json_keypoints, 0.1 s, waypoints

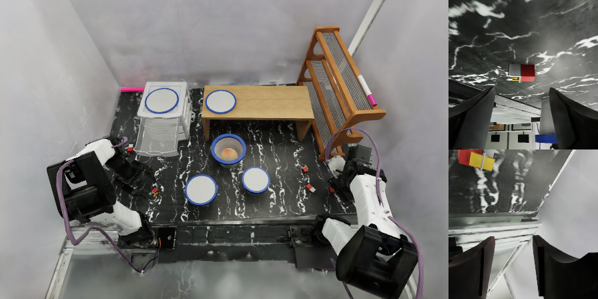R 120 -439 83, 12 -39 -91, 40 -82 41, 45. L 184 326 46, -11 -21 -97, 87 -49 1, 62. Camera -122 11 846, 51 2 -86, 0 -100 -2
{"right": {"points": [105.9, -392.0, 192.3, 107.6, -412.5, 69.6, 133.4, -466.1, 96.2]}, "left": {"points": [197.0, 351.5, 162.7, 219.9, 305.7, 46.6, 148.0, 346.1, 45.8]}}

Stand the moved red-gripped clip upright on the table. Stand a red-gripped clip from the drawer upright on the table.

{"right": {"points": [115.1, -397.2, 196.6, 99.9, -416.8, 74.6, 150.2, -455.6, 92.5]}, "left": {"points": [195.1, 350.0, 163.4, 217.5, 304.4, 47.1, 145.6, 344.7, 46.7]}}
